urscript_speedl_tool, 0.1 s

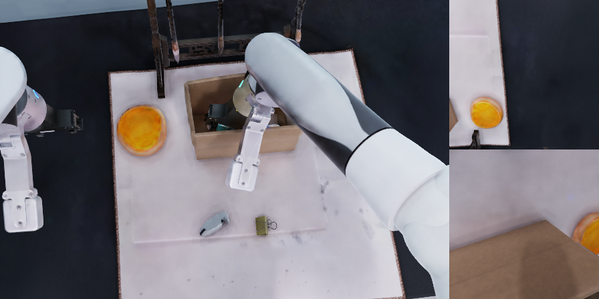R -1 935 391, -30 95 7, -95 -31 9, 33. L -263 801 332, -1 97 22, -100 1 -10, 44. Camera 999, 0 94 35, 100 0 0

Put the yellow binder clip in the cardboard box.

speedl(in_tool([-0.005, 0.044, -0.156, 0.08, 0.02, 0.38]), a=5) # right
rq_move(132) # right
speedl(in_tool([0.000, 0.000, 0.000, 0.00, 0.00, 0.00]), a=5) # left
rq_move(95) # left
